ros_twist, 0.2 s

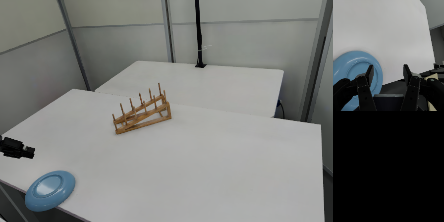R 277 235 175, 52 -64 -57, -6 -69 72, 58. Camera -11 -626 736, 69 49 -54, 50 -85 -13

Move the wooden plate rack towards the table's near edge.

twist: {linear: {x: 0.087, y: -0.040, z: 0.032}, angular: {x: 0.22, y: 0.01, z: -0.20}}
gripper: {position: 0.058}
